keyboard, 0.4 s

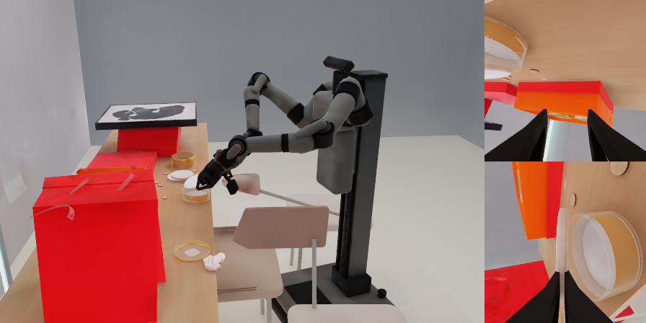R -144 715 1802, -86 36 -35, 33 93 14, 4. L -152 672 1591, -58 74 33, -33 16 -93, 35. Camera 804, 0 34 94, 100 0 0

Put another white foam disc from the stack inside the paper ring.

R> d7 s7
